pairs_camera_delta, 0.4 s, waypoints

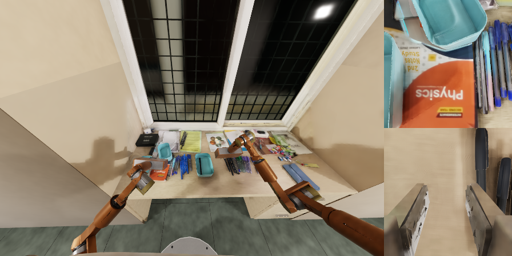R 230 218 794, -5 52 85, 100 -4 8, 22. L -214 205 679, 1 16 99, 100 7 -2, 84. Base. Camera 737, 1 -78 -63

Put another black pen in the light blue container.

R: position x=+31 y=+2 z=+4 rotation rx=+0.4 ry=+0.1 rz=-0.3 grip=+1 | L: position x=+1 y=+0 z=+0 rotation rx=+0.0 ry=+0.1 rz=+0.0 | base forward=+0 left=+0 turn_left=-0.3
